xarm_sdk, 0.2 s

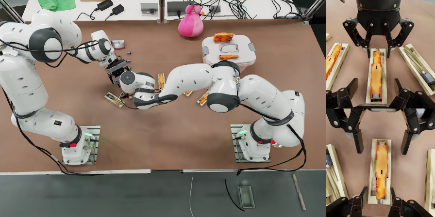R 292 225 19, 23 14 -96, 54 -84 0, 46. L 366 271 39, -52 -34 -79, -54 84 -1, 74. Camera -233 21 1052, 38 -1 -93, -2 -100 0
right.set_servo_cartesian([292.0, 224.9, 18.7, 179.8, -15.4, 32.4])
right.set_gripper_position(462)
left.set_servo_cartesian([365.9, 271.2, 39.0, -179.4, -38.0, -147.9])
left.set_gripper_position(748)

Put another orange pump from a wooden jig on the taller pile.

right.set_servo_cartesian([289.6, 220.8, 19.8, 179.9, -14.9, 32.4])
right.set_gripper_position(52)
left.set_servo_cartesian([365.2, 269.8, 37.4, -179.5, -37.9, -148.1])
left.set_gripper_position(744)
